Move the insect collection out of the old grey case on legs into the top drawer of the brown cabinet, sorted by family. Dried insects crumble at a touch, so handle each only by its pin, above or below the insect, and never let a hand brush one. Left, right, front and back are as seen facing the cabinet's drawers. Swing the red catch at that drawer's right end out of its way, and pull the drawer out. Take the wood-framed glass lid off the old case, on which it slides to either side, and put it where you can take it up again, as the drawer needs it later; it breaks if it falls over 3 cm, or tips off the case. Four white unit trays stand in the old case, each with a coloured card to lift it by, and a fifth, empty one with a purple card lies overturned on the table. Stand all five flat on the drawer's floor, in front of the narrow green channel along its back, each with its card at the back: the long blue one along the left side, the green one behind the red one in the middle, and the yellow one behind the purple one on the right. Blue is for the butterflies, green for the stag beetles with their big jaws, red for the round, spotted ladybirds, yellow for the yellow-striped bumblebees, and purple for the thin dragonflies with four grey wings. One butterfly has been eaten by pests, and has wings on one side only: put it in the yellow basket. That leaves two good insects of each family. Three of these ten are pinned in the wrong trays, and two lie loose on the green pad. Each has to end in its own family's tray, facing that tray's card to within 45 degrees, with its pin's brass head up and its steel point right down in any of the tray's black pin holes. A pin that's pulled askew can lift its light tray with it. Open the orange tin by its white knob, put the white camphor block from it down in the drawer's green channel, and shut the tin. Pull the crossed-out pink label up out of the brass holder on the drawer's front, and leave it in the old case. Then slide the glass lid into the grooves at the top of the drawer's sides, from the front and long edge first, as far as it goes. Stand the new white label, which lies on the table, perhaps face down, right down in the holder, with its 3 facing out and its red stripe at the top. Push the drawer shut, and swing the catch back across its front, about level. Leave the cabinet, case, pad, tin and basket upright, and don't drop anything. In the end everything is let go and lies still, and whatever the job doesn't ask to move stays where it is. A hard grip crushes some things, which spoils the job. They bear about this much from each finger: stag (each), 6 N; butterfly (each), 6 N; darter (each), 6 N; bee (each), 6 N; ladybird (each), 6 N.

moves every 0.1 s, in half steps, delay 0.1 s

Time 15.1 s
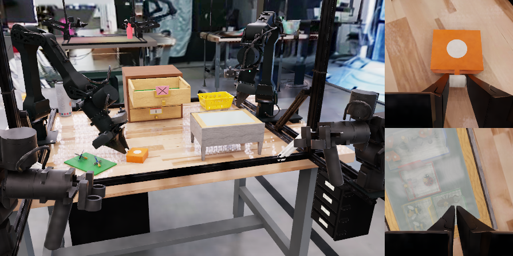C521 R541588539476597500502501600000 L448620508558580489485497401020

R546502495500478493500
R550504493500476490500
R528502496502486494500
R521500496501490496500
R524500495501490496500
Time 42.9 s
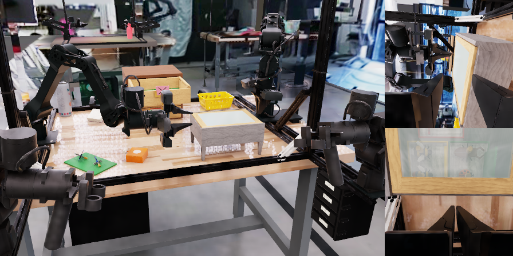C521 R558595536488599495475501597000 L504589509597506525496600493034

R481506495 L513548500507502498500
R472498491 L504538501
R469498491 L503512500
R468500493
R468500493
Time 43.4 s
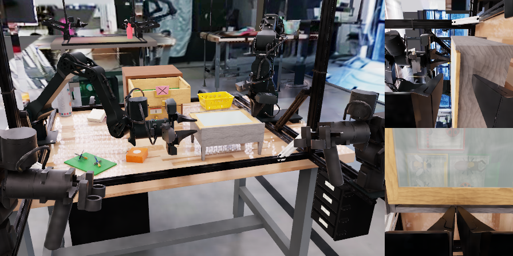C521 R552596534488599495475501597000 L507595509597503523498600498034

R467500490
R467498490
R479498494
R493498500
R510472503500500507500
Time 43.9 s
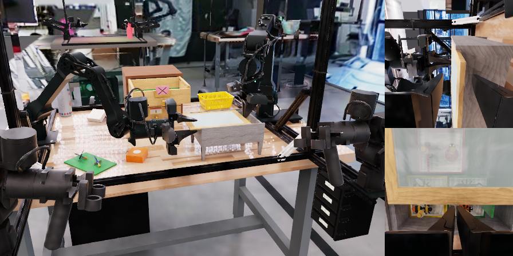C521 R546596533488599495475501597000 L507595509597503523498600498034

R520444507498500513500
R514454505497500510500
R508462506495500516518
R508458509492500527518
R511452508491502531515
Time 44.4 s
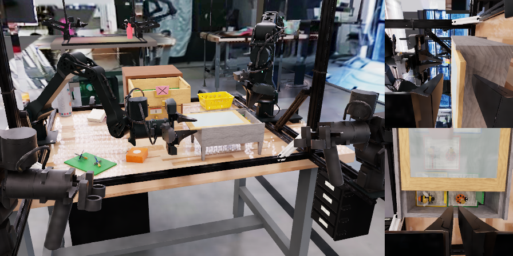C521 R549586534477597493474501597010 L507595509597503523498600498034

R508460509493502525500
R507466508494500521500
R504480505496500512500
R503484502497502510500
R502486504498502509500
